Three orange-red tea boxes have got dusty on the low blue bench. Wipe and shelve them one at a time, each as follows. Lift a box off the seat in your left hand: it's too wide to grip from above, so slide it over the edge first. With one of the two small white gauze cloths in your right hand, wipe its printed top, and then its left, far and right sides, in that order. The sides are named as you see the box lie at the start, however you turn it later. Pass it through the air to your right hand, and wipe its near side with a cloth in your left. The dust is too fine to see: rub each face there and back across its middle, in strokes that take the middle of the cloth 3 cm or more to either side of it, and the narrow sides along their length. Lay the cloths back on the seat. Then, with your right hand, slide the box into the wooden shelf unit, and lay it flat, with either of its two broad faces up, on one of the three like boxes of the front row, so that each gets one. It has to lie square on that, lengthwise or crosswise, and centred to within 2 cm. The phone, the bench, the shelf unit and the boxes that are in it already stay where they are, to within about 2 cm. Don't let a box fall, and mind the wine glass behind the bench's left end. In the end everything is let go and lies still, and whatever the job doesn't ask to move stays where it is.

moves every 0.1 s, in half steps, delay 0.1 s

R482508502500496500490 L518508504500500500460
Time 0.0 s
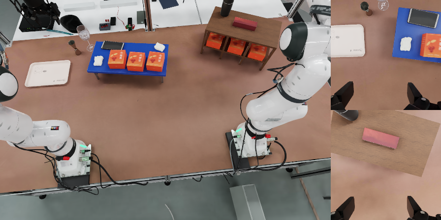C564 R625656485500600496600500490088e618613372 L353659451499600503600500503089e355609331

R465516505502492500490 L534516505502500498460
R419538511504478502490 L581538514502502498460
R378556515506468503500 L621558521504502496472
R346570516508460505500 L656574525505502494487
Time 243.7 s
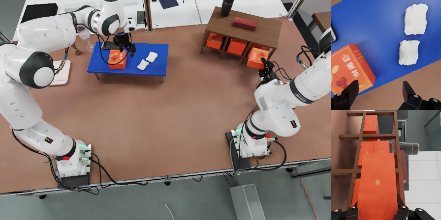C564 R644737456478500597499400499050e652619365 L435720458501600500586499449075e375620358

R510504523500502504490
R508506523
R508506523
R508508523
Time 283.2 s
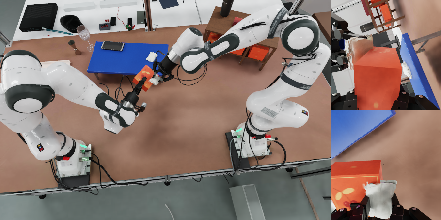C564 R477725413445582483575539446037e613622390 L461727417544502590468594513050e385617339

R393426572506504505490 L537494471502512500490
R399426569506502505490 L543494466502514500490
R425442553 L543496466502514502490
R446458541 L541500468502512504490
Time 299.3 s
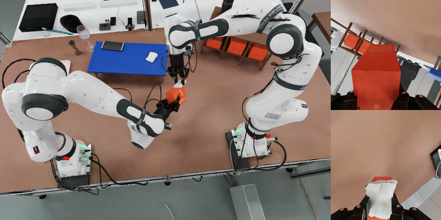C564 R514726404514584448582461459037e603622388 L507731388551520583419543539050e399623337

R467494447508504501490
R449482425508504501490 L502498504
R434474406506506501490 L501500508
R429468399504508500490 L501502514
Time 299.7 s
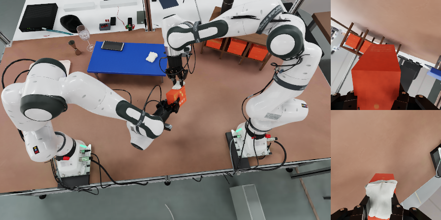C564 R511724400515585449583461460037e602621386 L507731386552519583419543541050e398623336

R427466399502508502490 L500502518
R439474416502510502490 L500502520
R454482431500510502490 L498502520
R468492451498510502490 L498504520
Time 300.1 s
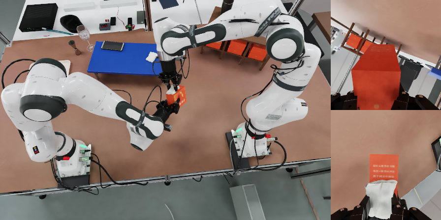C564 R503719390516586452583462460037e599620383 L507730386552519583419543541050e398623336

R477498462496510502490 L498504520
R481500466496510502490 L500504520
R481502466496510502490 L500506520
R483502468496510502490 L500506520
R483502468496510502490 L500506520
R483502468496510502490 L500506520
R483502468496510502490 L500506520
R479500464496508502490 L500506520
R477498462498508502490 L500506520
R476496458498508502490 L500506520
R474496457498508502490 L500508520
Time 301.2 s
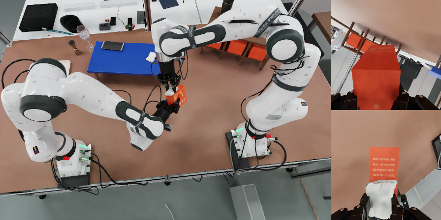C564 R501718388516586452583462459037e598620382 L507730386552518583420543541050e398623336

R476496460498508502490 L500508520
R479498464498508502490 L498508520
R483500468498508502490 L500508518
R485500470498510502490 L498508518
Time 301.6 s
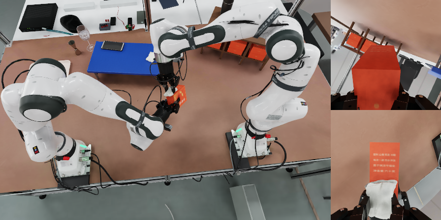C564 R500717386516587453584463460037e598620382 L507730386552518583420543541050e398623336

R485502470498510502490 L498508518
R485502470498510502490 L498508518
R485502470498510502490 L498510518
R485502470498510502490 L498510518
R484492476498510502490 L498510518
R482482482498508502490 L498510518
R480464496496510502490 L498508518
R479448508494512501490 L499510516
R493440530480522500490 L497506514495496493490
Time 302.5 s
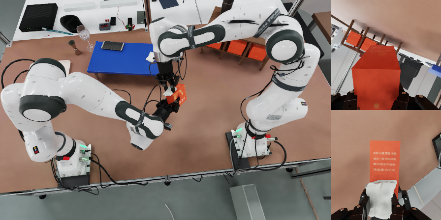C564 R499715387516587453584463459037e598620382 L507728387552517584420543541050e398623336

R507436551466534501490 L497504506495494486490
R530440587449548503490 L496496498494494473490
R545444617437558504490 L497490492495492465490
R559462626429562507490 L495488486496494461490
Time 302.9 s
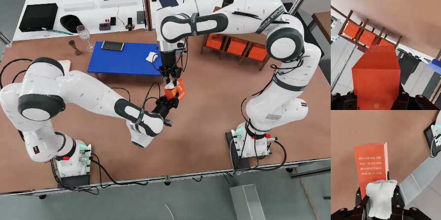C564 R503707394510579440577455454037e601621385 L505724392549512586421549538050e397622336

R563478624427564509490 L494488479496494459490
R562506592427562509490 L494490477496494457490
R561528562427560509490 L492488477496494457490
R547544516427560507490 L494490479496494457490
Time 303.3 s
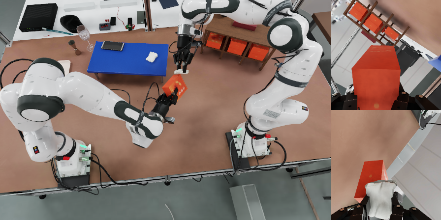C564 R516706412486553417563440451037e612628398 L504716393546501589431563535050e397622335

R536554481429562505490 L494494481494492457490
R520550462438558502490 L494500481494494459490
R508546457446556501490 L498506482495494463490
R497530468464542501490 L502520480494496473490
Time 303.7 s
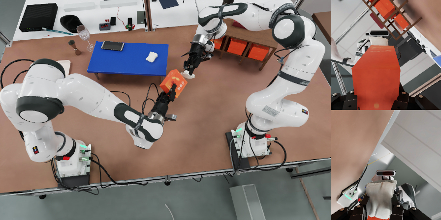C564 R524714410462519410553424462037e623634405 L502708394541490591444576533050e397622334

R492518481478530498490 L508530479494498483490
R486506497490520497490 L512540479493500489490
R483500506498516498490 L514542479493502493490
R483500508502514498490 L514544481492502495490
